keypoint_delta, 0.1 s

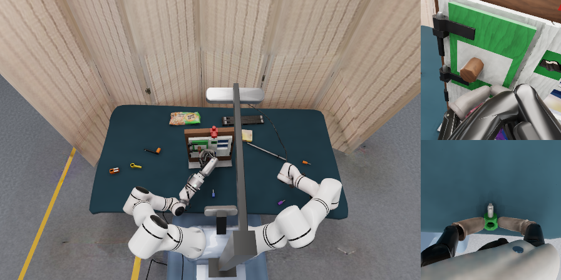R 562 1214 356, 0 98 -19, 100 0 0, 18, tips 14 96 115, 4 117 149, -8 78 94, -25 82 77, -43 76 77. L -27 1051 567, -27 31 91, 92 -20 34, 0, tips 14 98 106, 42 103 135, 34 75 79, 51 74 70, 61 80 51. Camera 1255, 0 86 51, 100 0 0

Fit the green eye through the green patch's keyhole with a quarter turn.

R500500500495500500506500500t500500499i500499500l500500500 L500500500500500500500500501t500500500i500500500
